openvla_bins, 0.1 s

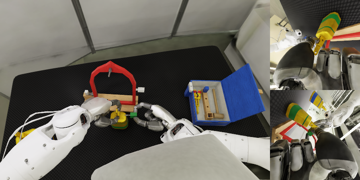R 0 104 705, -97 12 22, -2 82 -57, 15, tips -41 -84 196, -37 -104 196, -20 -77 99, -1 -80 93, 17 -86 82. L -70 101 697, 50 42 76, 4 -89 46, 15, tips -43 84 194, -42 108 194, -21 76 101, -1 78 95, 16 83 83. Camera 780, 0 -47 -88

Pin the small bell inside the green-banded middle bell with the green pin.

126 128 129 128 128 128 0 128 128 128 128 128 128 128 128 128 128 128 128 128 128 128 128 128 128 128 128 128 0 128 128 128 128 128 128 128 128 128 128 128 128 128 128 128
